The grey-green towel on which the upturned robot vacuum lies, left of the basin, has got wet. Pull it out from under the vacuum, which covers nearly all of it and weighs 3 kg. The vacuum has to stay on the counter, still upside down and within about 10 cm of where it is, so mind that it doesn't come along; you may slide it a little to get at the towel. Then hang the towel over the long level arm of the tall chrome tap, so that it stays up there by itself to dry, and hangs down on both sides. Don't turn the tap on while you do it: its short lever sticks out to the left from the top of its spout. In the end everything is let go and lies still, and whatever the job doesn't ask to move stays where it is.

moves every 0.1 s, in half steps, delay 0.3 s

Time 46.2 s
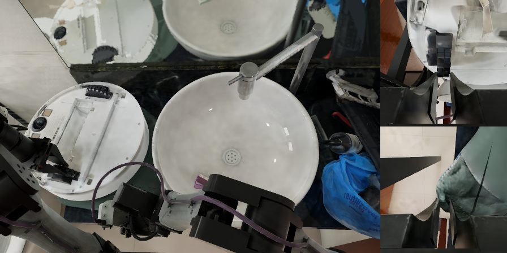C566 R455726272449586493497506600016 L403695303520598491520505598019

R519482443478498495490 L538462458473496481490
R519482443478498495490 L536462466473494481490
R517482447480496495490 L535462474471494481490
R514482453482496497490 L535466480471494481490
R512484459484496497490 L535472478473494481490
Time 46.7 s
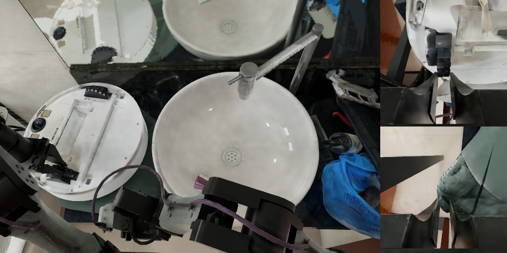C566 R456726270449586492498508600016 L402695303520598491520505598019

R507486474490496499490 L533476484477494483490
R496484492 L531478488479494485490
R484482509502500508490 L530478492479494485490
R467480530511502513490 L530478498481494487490
R469480528511502513490 L530478504483492489490
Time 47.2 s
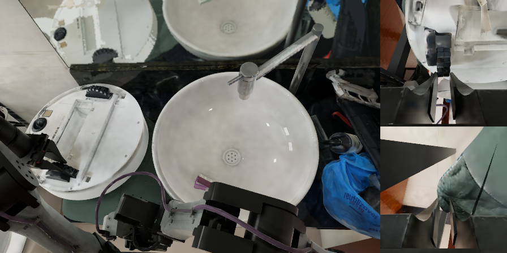C566 R462726260457588480497521598016 L403693304523597487520508598019

R469480528511502513490 L528478509485492489490
R469480528511502513490 L531478510487492489490
R469482526511502513490 L531480510489492489490
R473488523509502512490 L531480510491492488490
R477492521508502510490 L530480508491492488490
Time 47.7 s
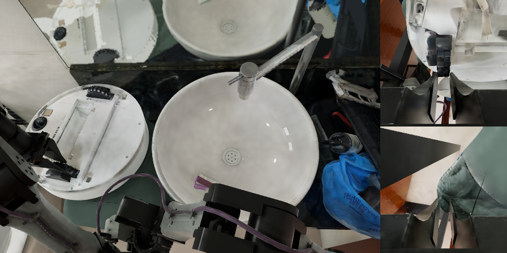C566 R462725260456588480497521598016 L402693305523596482521513597019

R477492519508502510490 L530480508491490488490
R477492517508500510490 L530480508493492490490
R479494517508500508490 L530480508493492490490
R483498515508500506490 L530480508493490490490
R485498513506500506490 L530480508493490490490
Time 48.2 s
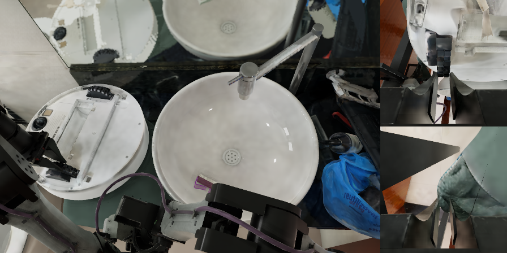C566 R461724260455587480496520598016 L402693305523596482521513597019

R487500513506500504490 L530480508493492490490
R491500512506500504490 L530480508493492488490
R493502510 L530480508493490490490
R497504510 L530480508493490488490
R500506508 L530480508493492490490
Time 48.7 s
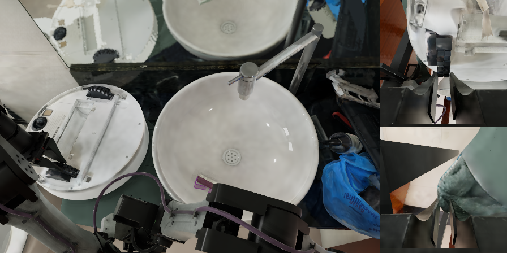C566 R459723261453586481495520598015 L402693305523596482521513597019

R504506504 L530480508493492490490
R512510499 L530480508493490488490
R512508497 L530480508493490488490
R514508491496500494490 L530480508493492490490
R515510489494500494490 L530480508493492490490
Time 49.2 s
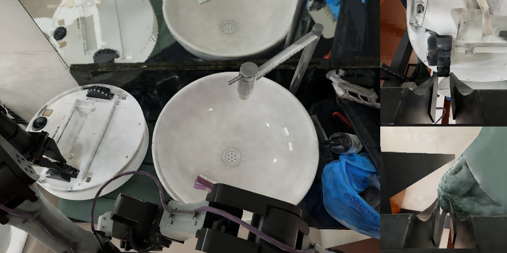C566 R456723263450585485496515599015 L402693305523596482521513597019

R513508489494500494490 L530480508493490488490
R514510491496500494490 L529480513494492492490
R512512493498500494490 L527482515494494494490
R510514495500500494490 L525482519494496496490
R508516498502500494490 L523482521494496498490
R508516498502500494514 L523482521494496498490
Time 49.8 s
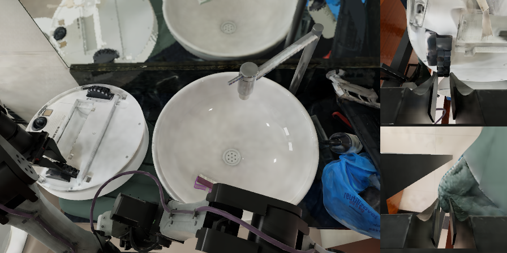C566 R456723263450585485496514599014 L402693305523596481521514597019

R508516496502500494511 L525484519496496496490
R508516496502500494509 L525486517496494494490
R508516494 L525486517496494494490
R508516492 L525486517496494494490
R505514490 L525486519496494494490
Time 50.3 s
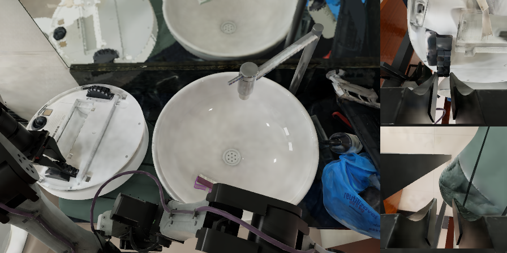C566 R456723264450586487496513599025 L402692305522596480522515596019

R508510492498498496513 L525486517496494494490
R506504496498500496513 L525486517496494494490
R500478502498500498510 L525486517496494494490
R496458504 L525486517496494494490
R479448517498502500500 L525486517496494494490
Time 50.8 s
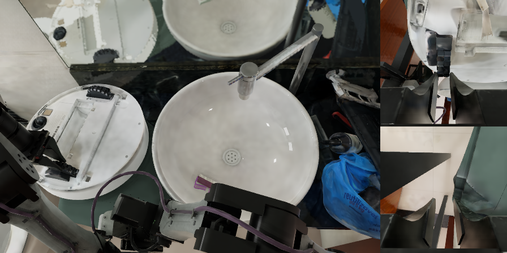C566 R457724264451586487497513599037 L402692305522596480522515596019

R461442526498504504500 L525488517496494494490
R448450537500510506500 L525486517496494494490
R448470543498512504500 L525486517496494494490
R452494539500514500500 L525486517496494494490
R458514534498514496500 L525488517496494494490
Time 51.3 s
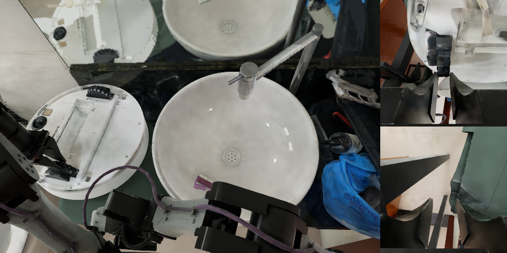C566 R451717268449585489498512599039 L402692305522596480522515596019

R481518521498512494500 L525486517496494494490
R481514519500510496500 L525486517496494494490
R479510519502510498500 L525488517496494494490
R469508522504508498500 L525488517496494494490
R481508515502508498500 L525486517496494494490
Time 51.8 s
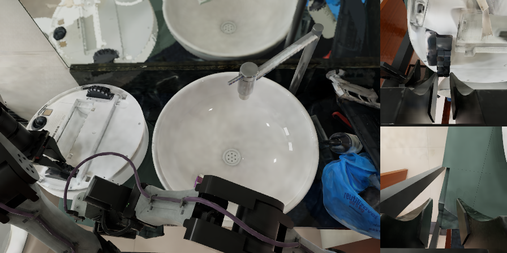C566 R441717274446584493502510599039 L402692305522596480522515596019

R487508511502506496500 L525486517496494494490
R490510507502506496500 L525486517496494494490
R488510507 L525486517496494494490
R488510505502504498500 L525488517496494494490
R490510505 L525486517496494494490
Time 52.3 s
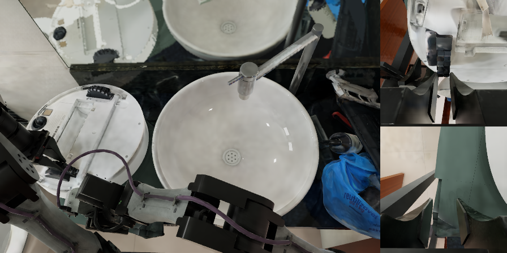C566 R435718277445583497505507600039 L402692305521596480521515596019

R488510505 L525486517496494494490
R488508507502504498500 L525486519498494494490
R494506502 L525488517496494494490
R500506500 L525488517496494494490
R502506500 L525486517496494494490
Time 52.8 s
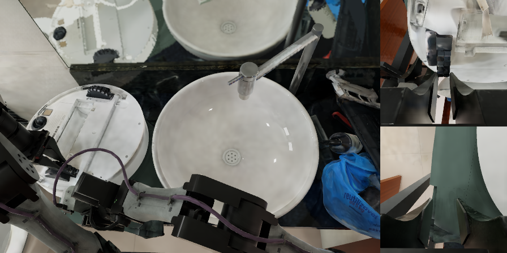C566 R432719279444583499506505600039 L402692305521596480521515596019

R502506498 L525486517498494494490
R502504498 L525488517496494494490
R502504496 L525486517496494494490
R502504496 L525486517498494494490
R502504496 L525486517496494494490
R500502496 L525488517496494494490
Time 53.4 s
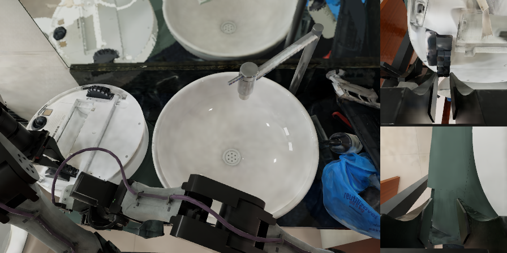C566 R432719280445583500506504600039 L402692305521596480521515596019

L525488519498494494490
L525486517498494494490
L525486517496494494490
L525486517496494494490
R491510486492502502500 L525488517496494494490
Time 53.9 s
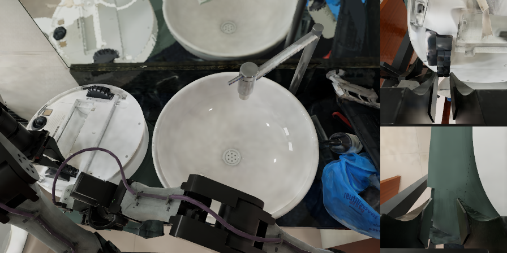C566 R432719280446584500508504600039 L402692305521596480521515596019

R483520477484506503500 L525486519498494494490
R483520477484504503500 L525488517498494494490
R481522475484504505500 L525488517498494494490
R481516473484502507500 L525486519498494494490
R477512475484502509500 L525488517496494494490
R475510479486500509500 L525488517496494494490
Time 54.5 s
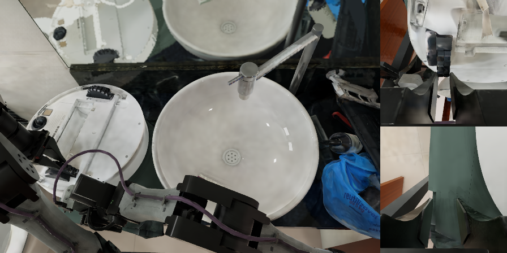C566 R432723278447585499512509599039 L402692305521596480521515596019

R477510483488498509500 L525486519498494494490
R481514483490496508500 L525486519498494494490
R487520483492496506500 L525488517498494494490
R487526485494494506500 L525488517498494494490
R487528485494494506500 L525488517498494494490
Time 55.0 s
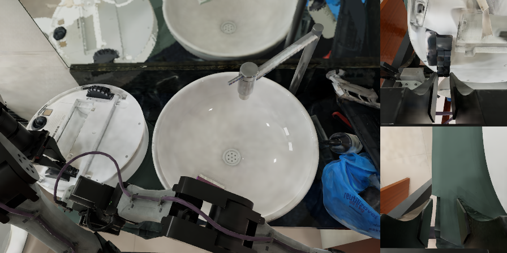C566 R430725277447585497515513598039 L402692305521596480521515596019

R491526484494494506500 L525486517498494494490
R495526484494494504500 L525486519498494494490
R497526484494494504500 L525486517496494494490
R499526484494494502500 L525486517498494494490
R499526484494494502461 L525488517498494494490
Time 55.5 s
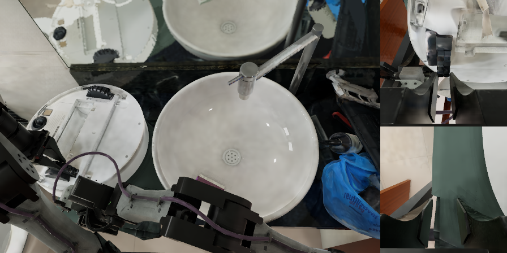C566 R428725277445584497515513598039 L402692305521596480521515596019

R503526484494496500461 L525488517498494494490
R511524483494496498479 L525488517496494494490
R516520499500500494492 L525486517498494494490
R518518499500500494492 L525486517498494494490
R518516501500500494492 L525486517498494494490
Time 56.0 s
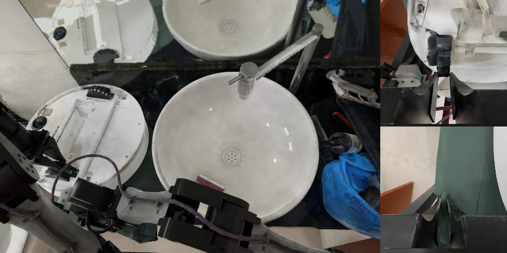C566 R426726275442581494513516598009 L402692305521596480522515596019

R516516501 L525488517498494494490
R518514501500500494492 L525486517498494494490
R516514501500500494492 L525488517498494494490
R516514501500500494492 L525486517498494494490
R518514501500500492492 L525486517498494494490
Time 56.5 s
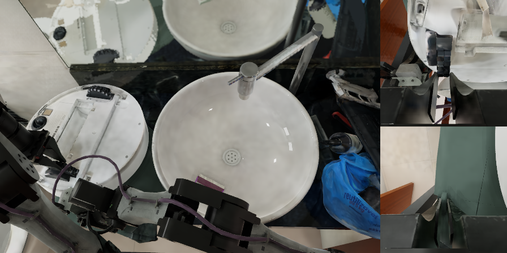C566 R426727275442581494512517598009 L402692305521596480522516596019

R516514501500500494492 L525486517498494494490
R518514501500500494492 L525486517498494494490
R518514501500500494492 L525488517498494494490
R518514501500500492492 L525486517498494494490
R518514501500500492492 L525486517498494494490
R518512501500500492492 L525486517498494494490
R518512501500500492492 L525486517498494494490
R518514503500500492492 L525486517498494494490
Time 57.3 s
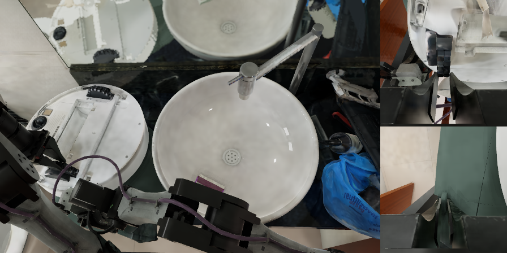C566 R426727275441581493512517598009 L402692305521596480522516596019

R520504497498498492492 L525484517496494494490
R524494493496496492492 L525480517494494494490
R525486487494494494492 L523476515494494494490
R529476482492492494492 L523474515492494494490
R535464480490490495492 L525476515494494494490
R537450480488490495492 L525480513494492492490
R541436482486488495492 L527482513496492492490
R541422486486488495492 L527482515496492492490
R541404488484488497492 L527482515496492492490
R538386494482490503492 L527482515496492492490
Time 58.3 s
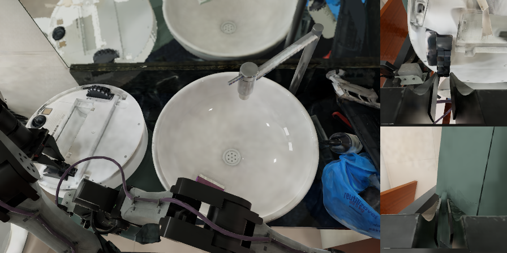C566 R429727272442580487509522597009 L402691305520596478522517596019

R532362502478492507492 L525482513496492492490
R526346507477494511492 L525482513496492492490
R524336507475498513492 L525482513496492492490
R530334504473500513492 L525482513496492492490
R536334502469504512492 L525482513496492492490
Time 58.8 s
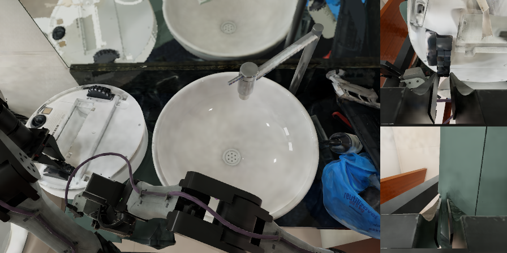C566 R438723269448582475505532595009 L402691305520596478523517596019

R526362499476502509492 L525482513496492492490
R530362496474506509492 L525482513496492492490
R526380495478506507492 L525482513496492492490
R530364498474510507492 L525482513496492492490
R528344509473516511492 L525482513496492492490
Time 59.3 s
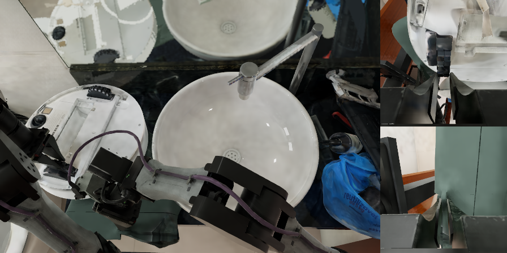C566 R442708271445575464504546589009 L402691305520596478523517596019

R522358507479514511492 L525482513496492492490
R518368503483512511492 L525482513496492492490
R524368497481514511492 L525482513496492492490
R536356496477518511492 L525482513496492492490
R536350500479518511492 L525482513496492492490
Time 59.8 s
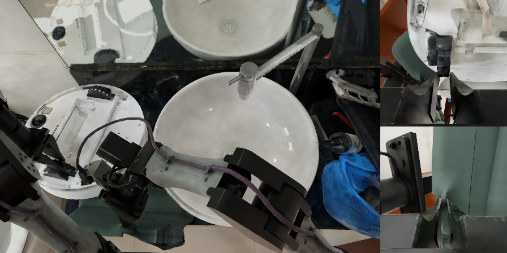C566 R447696273442569457509558581009 L402691305520596478523517596019

R538338504479522515492 L525482513496492492490
R540340500477524515492 L525482513496492492490
R544352492477522513492 L525482513496492492490
R546350492479522515492 L525482513496492492490
R550348489479522515492 L525482513496492492490
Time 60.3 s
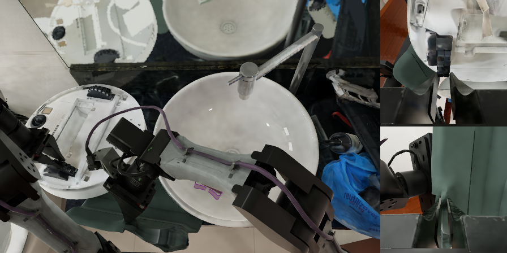C566 R453684273436563456516567572009 L402691305520596478523517596019

R547354488483522515492 L525482513496492492490
R551352485483522517492 L525482513496492492490
R557354481485524517492 L525482513496492492490
R555364481485522515492 L525482513496492492490
R557362479487522517492 L525482513496492492490
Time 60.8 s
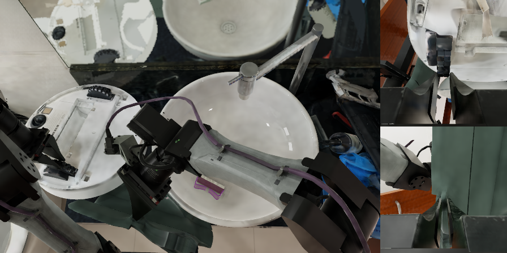C566 R461670272429557458524575562009 L402691305520596478523517596019

R559362477487522517492 L525482513496492492490
R561372475489522517492 L525482513496492492490
R561368473489522517492 L525482513496492492490
R562366469489522519492 L525482513496492492490
R559374471489520519492 L525482513496492492490
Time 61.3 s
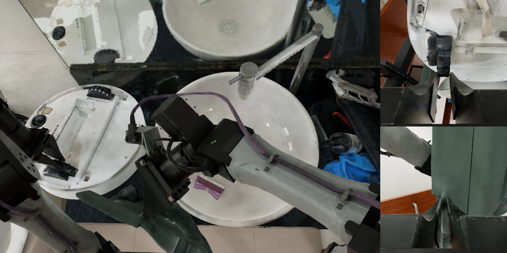C566 R470656270422552465530580552009 L402691305520596478523517596019

R560372469489522519492 L528492507500490492490
R560370469489524519492 L530502498502488494490
R556378467489522519492 L534506492502488492490
R551378471491524520492 L537516484506486494490
R545382476489524521492 L537514480508484496490
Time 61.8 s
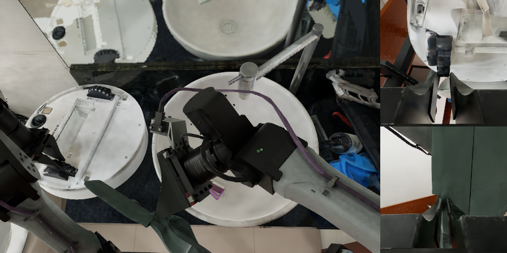C566 R478642268416546473533584542009 L402691305520596478523517596019

R541382480489526521492 L541510478512484495490
R541380484491528522492 L541502474512484495490
R537376488493530524492 L541496470512484495490
R534372494497532526492 L540492464510486495490
R526370503499534526492 L542488458508486496490
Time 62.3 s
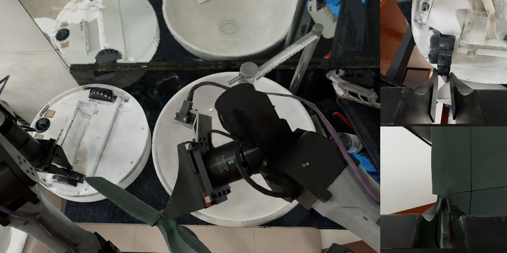C566 R483629266410540481534590529009 L405702302520597485518512598019

R522368509503536528492 L543494450504486494490
R521362515508536532492 L543502448499488490490
R521358517510538534492 L543508446493490486490
R519358521512538535492 L541516444489492485490
R517356525514540535492 L541522444485494485490
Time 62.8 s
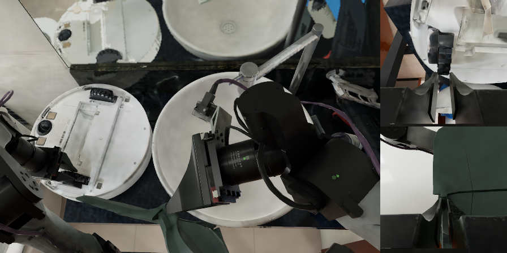C566 R484621268407537492536592513009 L406704302514599501513497599018

R518358529516540535492 L541522442483496483490
R520356531518542535492 L541520442479496483490
R520356535520542537492 L541520442477496483514
R520356537520542537492 L541520442477498483513
R518360543520542537492 L541518442477498485524
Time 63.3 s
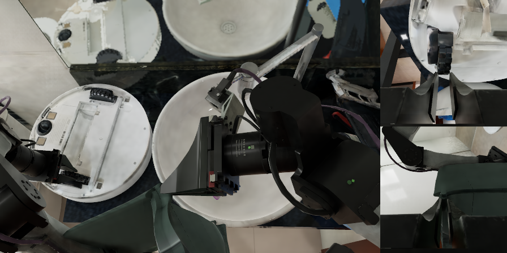C566 R483614274406534508535594500009 L406704301514599507511491599018

R518360547520542537492 L539514432471498487513
R517364553520542535492 L527484433469498490513
R517366555520542535492 L509448439472500493506
R520372537522532533492 L505448444472500495500
R522370537524532535492 L499430448482500491500
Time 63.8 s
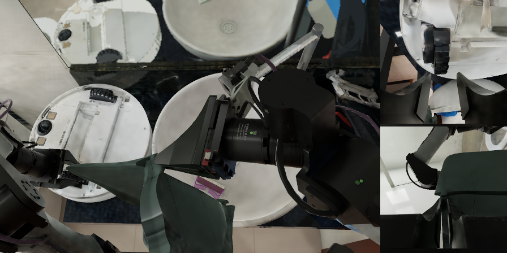C566 R481608283409531527530595493009 L409705302519598510510488599044

R522366541524534535492 L501424444487498485500
R524366535526530535492 L505436440485498483500
R524362543526534535492 L507432446495500478500
R525358549526536537492 L513432447501502472500
R526360537526530537492 L515448447497502476500
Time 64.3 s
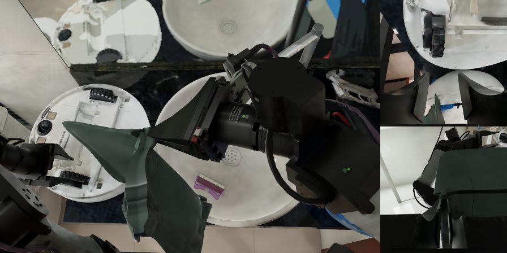C566 R479607292413531539528595487009 L406692302520597516505482598047

R526358543526532537492 L516444453501502474500
R531360524528526535492 L524462455495506478500
R533360514528522535492 L524474457489506483500
R533356524528526535492 L520464457495504480500
R533358518528524535492 L520470457491504482500
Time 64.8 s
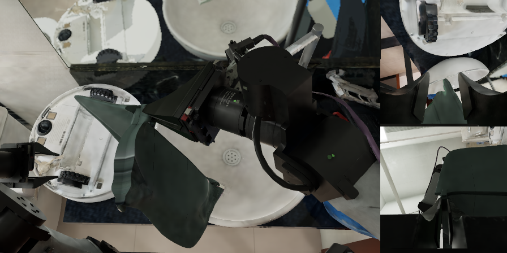C566 R477606301418530549525595483009 L403683302529591530500469595047

R533358512528520535492 L516474457489504487500
R534364500528516533492 L518464459495504480500
R536362494528514533492 L516446461505500474500
R534362494530512533492 L514452461501500478500
R534362492530512533492 L518452463503502474500
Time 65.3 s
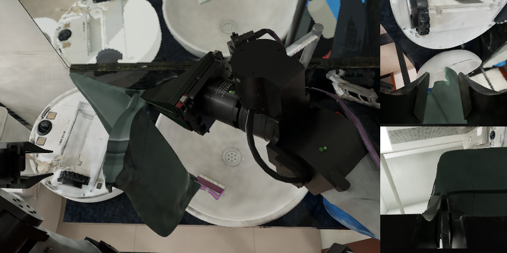C566 R476606305421530554524595482009 L403679302533587536498462593047

R534372490528510531492 L526454465503504472500
R531398486523508525492 L522452467505504472500
R523432487515504517492 L522470465497502474500
R512466493508502510492 L526478467495504472500
L528482467493504472500
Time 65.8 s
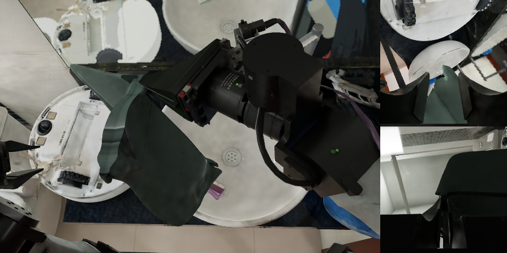C566 R479593305422516560513599490009 L400668302537578551492448585047

R496514504 L522482469493504474500
R494518504496500496492 L520488469491504474500
R494518504496498496492 L522490469491504472500
R494518504 L522492469489504473500
R494518502 L520492469489504473500
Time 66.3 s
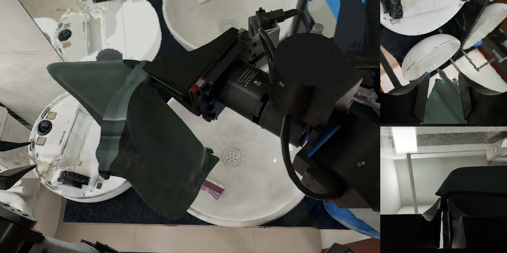C566 R481586304422509562507600495009 L400663302539572558490441580047

R494518502496498496492 L523496471487504475500
R494516502 L523502471485504477500
R494516502 L525506471483504477500
R494516500 L523508471481504479500
R498512500 L522510469481504479500
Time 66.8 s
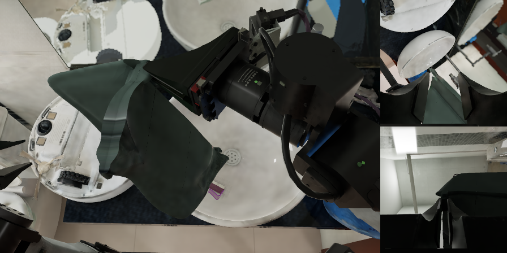C566 R481587304422509562507600495009 L399660302541567561487438577047

R500510500 L522510469481504479500
R500510498 L521510471481504481500
R500510498 L521506475483504485500
R500508498 L519502479485504489500
L517498483490504493500
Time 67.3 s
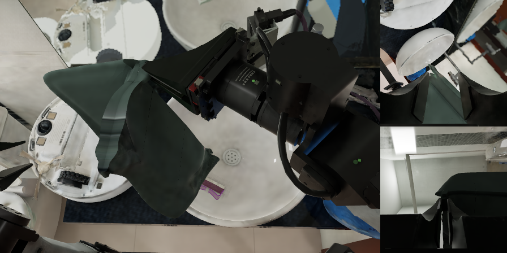C566 R481587305422510562508600494009 L400661301545566560484440578047

L511498489492502494500
L506500496
hold
hold
hold
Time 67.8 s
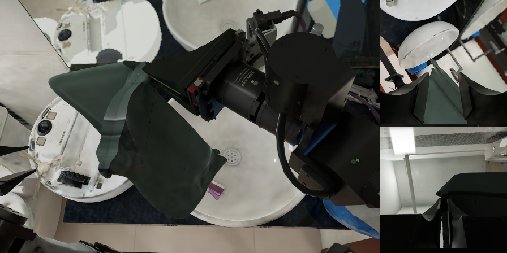C566 R480588305422510562508599494009 L402661298549568555484445582047

hold
hold
hold
hold
hold
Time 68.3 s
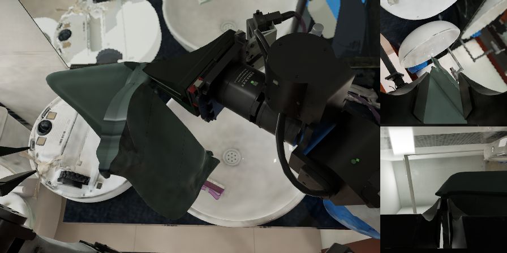C566 R481589305422511562509599493009 L402661298549568554484446582047

hold
hold
hold
hold
hold
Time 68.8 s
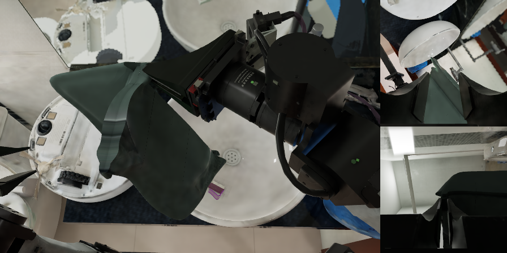C566 R481589305422511562509599493009 L402661298549568554484446582047

hold
hold
hold
hold
hold
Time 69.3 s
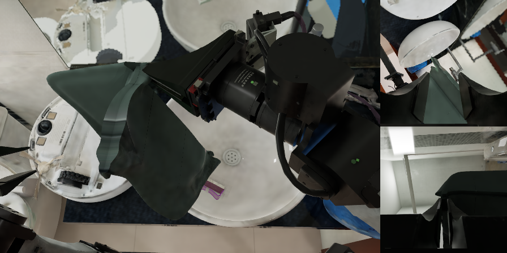C566 R480589305422511562509599493009 L402661298549568554483446582047

hold
hold
hold
hold
hold
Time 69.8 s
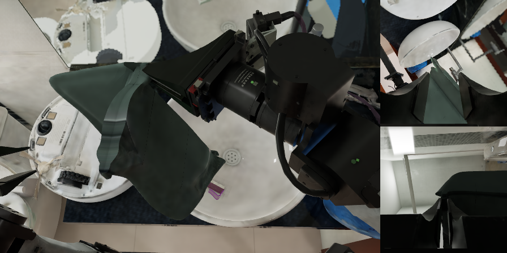C566 R480589305422511562509599493009 L402661298549568554483446582047

hold
hold
hold
hold
hold
